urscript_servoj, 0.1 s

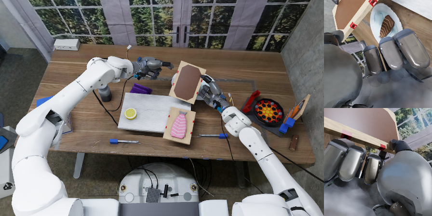R joints -61 -48 -12 -111 91 -8 -17, 612 -203 223, 62 70 35, -44 -5 90, 8, tips -49 -152 232, -50 -168 231, -25 -143 134, -4 -144 128, 9 -151 122. L joints -2 37 62 -89 -63 40 0, 640 -60 247, -23 -93 -28, 55 11 -83, 35, tips -84 136 223, -82 179 223, -40 140 131, -21 144 128, -4 149 121. Camera -2 -2 986, 50 -2 -86, -1 -100 1
servoj([-1.0650, -0.8380, -0.2045, -1.9421, 1.5948, -0.1452, -0.3016]) # right
rq_move(234) # right
set_thumb([-0.049, -0.152, 0.232]) # right
set_index([-0.050, -0.168, 0.231]) # right
set_middle([-0.025, -0.143, 0.134]) # right
set_ring([-0.004, -0.144, 0.128]) # right
set_little([0.009, -0.151, 0.122]) # right
servoj([-0.0397, 0.6517, 1.0755, -1.5548, -1.0957, 0.7056, -0.0013]) # left
rq_move(161) # left
set_thumb([-0.084, 0.136, 0.223]) # left
set_index([-0.082, 0.179, 0.223]) # left
set_middle([-0.040, 0.140, 0.131]) # left
set_ring([-0.021, 0.144, 0.128]) # left
set_little([-0.004, 0.149, 0.121]) # left

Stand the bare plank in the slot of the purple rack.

rq_move(255) # right
set_thumb([-0.049, -0.151, 0.232]) # right
servoj([-0.0367, 0.6369, 1.0778, -1.5538, -1.0982, 0.7061, 0.0165]) # left
rq_move(154) # left
